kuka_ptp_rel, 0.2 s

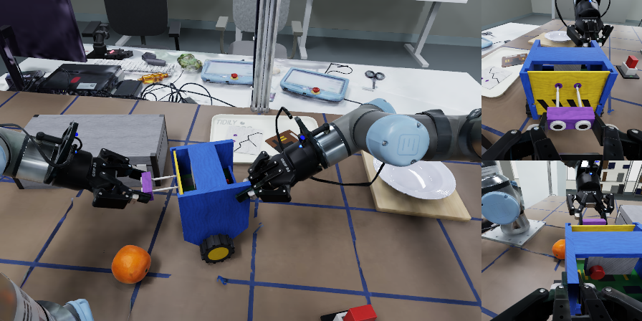R joints 96 -75 114 -103 -31 -119, 406 35 180, -31 83 -46, 94 35 -1, 13. L joints -54 -79 -139 -76 36 120, 412 236 171, 28 -80 -54, -94 -33 0, 60. Camera -30 24 642, 76 3 -65, 7 -100 4

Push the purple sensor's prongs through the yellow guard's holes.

R: GRIP(0.3)
L: PTP_REL {A1 -0.37, A2 -0.38, A3 0.27, A4 0.11, A5 0.02, A6 0.03}
L: GRIP(19.8)
